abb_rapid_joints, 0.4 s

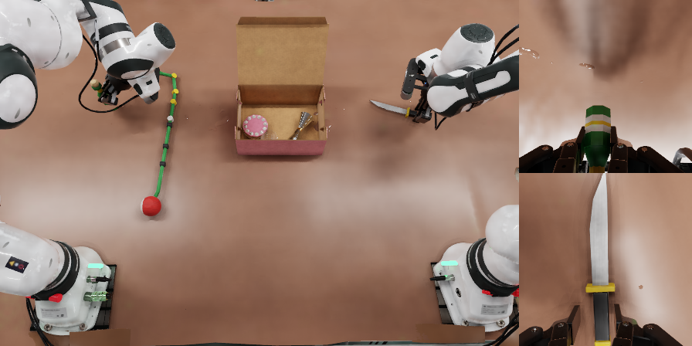R joints -19 18 23 -141 -19 156 -50, 473 -467 20, 1 0 -100, 95 -32 1, 41. L joints -21 26 0 -119 48 115 34, 517 506 78, -2 71 -70, -100 -2 0, 29. Camera -121 20 1020, 37 1 -93, -1 -100 -1
T_ROB_R: MoveAbsJ [-18.7,18.0,23.2,-140.8,-18.7,156.2,-49.8], vmax, fine, tool0;
T_ROB_R: g_MoveTo 41.0;
T_ROB_L: MoveAbsJ [-20.7,25.9,-0.3,-119.4,48.0,115.2,34.0], vmax, fine, tool0;
T_ROB_L: g_MoveTo 28.8;

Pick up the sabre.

T_ROB_R: MoveAbsJ [-18.2,19.2,22.7,-139.8,-19.5,155.9,-49.5], vmax, fine, tool0;
T_ROB_L: g_MoveTo 0.3;
